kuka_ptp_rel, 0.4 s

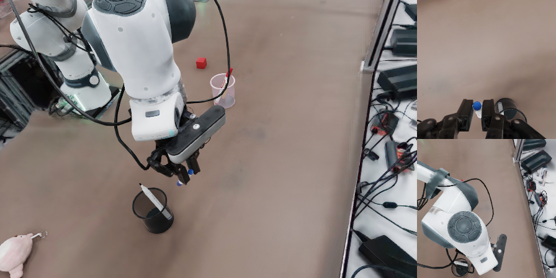R joints -11 29 -20 -86 12 117 -14, 638 -314 238, 7 -1 -100, -31 -95 -1, 12. Camera 878 -596 738, -35 57 -74, 91 41 -12

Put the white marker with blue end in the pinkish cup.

PTP_REL {A1 9.23, A2 -14.07, A3 1.86, A4 -17.01, A5 -9.45, A6 8.91, A7 20.63}
GRIP(0.1)
